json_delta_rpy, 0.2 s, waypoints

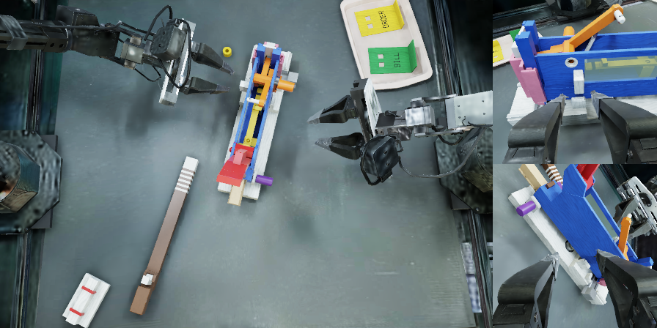R 37 -118 142, 6 87 -49, 66 34 67, 36. L 153 36 108, -23 -92 -30, -96 27 -7, 24. Camera -199 8 874, 24 0 -97, -4 -100 -1

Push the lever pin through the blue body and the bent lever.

{"right": {"position": {"x": 13.1, "y": -6.5, "z": -2.2}, "rotation": {"roll": 3.2, "pitch": 8.9, "yaw": -7.2}}, "left": {"grip": 0.40}}
